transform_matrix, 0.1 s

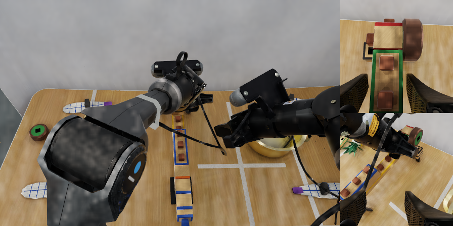R 267 -81 199, 43 55 -72, 64 -75 -18, 50. L 393 27 112, 49 2 -87, 5 -100 1, 49. Camera -51 43 661, 60 0 -80, 0 -100 0
right matrix: 0.635 0.641 0.431 0.267 0.382 -0.746 0.546 -0.081 0.671 -0.183 -0.718 0.199; gripper: 0.050
left matrix: 0.869 0.054 0.493 0.393 0.051 -0.999 0.020 0.027 0.493 0.008 -0.870 0.112; gripper: 0.049

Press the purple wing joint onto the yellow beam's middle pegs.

right matrix: 0.725 0.516 0.456 0.275 0.314 -0.837 0.448 -0.104 0.613 -0.182 -0.769 0.183; gripper: 0.051
left matrix: 0.870 0.051 0.490 0.388 0.046 -0.999 0.022 0.027 0.490 0.004 -0.872 0.126; gripper: 0.050
